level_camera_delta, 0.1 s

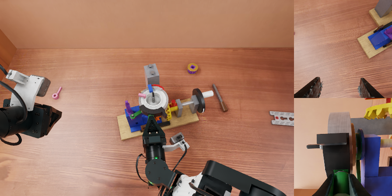R -22 592 250, -9 -1 100, -6 100 1, 16. L -277 445 218, 17 82 55, 96 0 -29, 42. Camera 754, -5 87 49, 100 6 0

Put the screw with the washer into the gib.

R495499499500500500494 L500500500500500500501
